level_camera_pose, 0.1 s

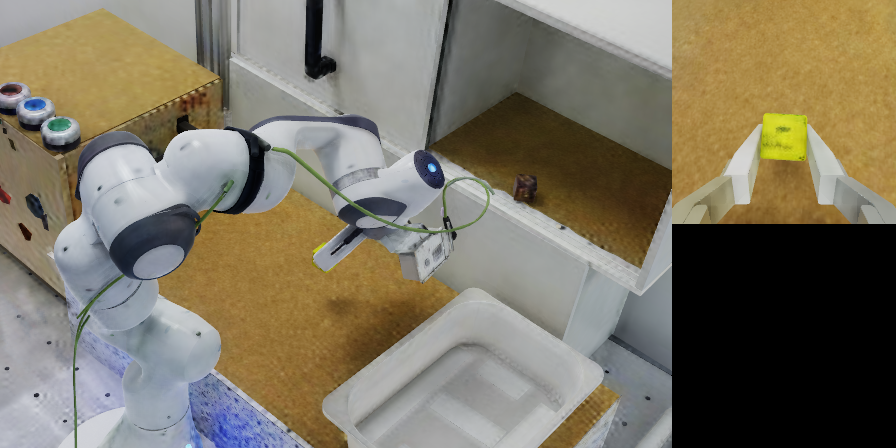R 51 1174 1314, -45 84 30, 58 1 82, 37. Camera 1284, 4 64 77, 100 -6 0
R513793579455584530558501582037

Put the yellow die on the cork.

R508802578454583530555500584000
